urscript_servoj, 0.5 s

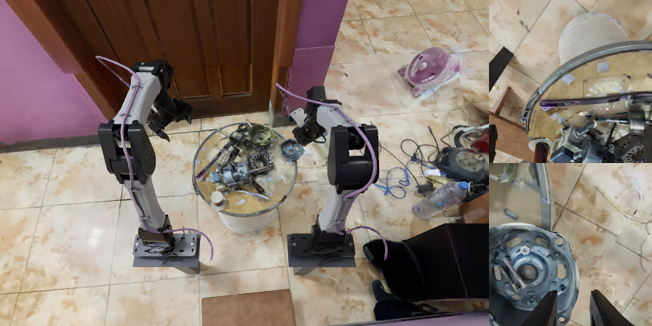R joints 2 105 69 -43 -7 -31, 370 -213 72, 20 14 -97, 55 -83 -1, 19. L joints -2 112 103 -85 7 -48, 352 217 170, -8 -12 -99, 73 -69 3, 89. Camera -181 -27 968, 45 2 -89, 0 -100 -2
servoj([0.0398, 1.8299, 1.2112, -0.7458, -0.1305, -0.5329]) # right
rq_move(201) # right
servoj([-0.0332, 1.9612, 1.7933, -1.4804, 0.1242, -0.8422]) # left
rq_move(1) # left

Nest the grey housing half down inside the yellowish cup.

servoj([0.0428, 1.8560, 1.1768, -0.6836, -0.1284, -0.5350]) # right
rq_move(198) # right
rq_move(0) # left
